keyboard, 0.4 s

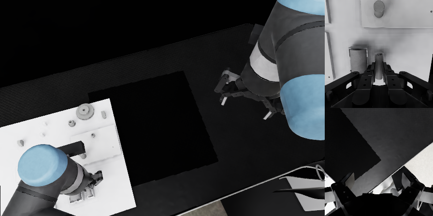R 180 473 235, 1 100 -3, 93 -1 -38, 85. L -221 724 104, 0 100 0, 95 0 30, 13. Camera 775, 0 90 44, 100 0 0

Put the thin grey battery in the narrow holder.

L> a1 f4 x13
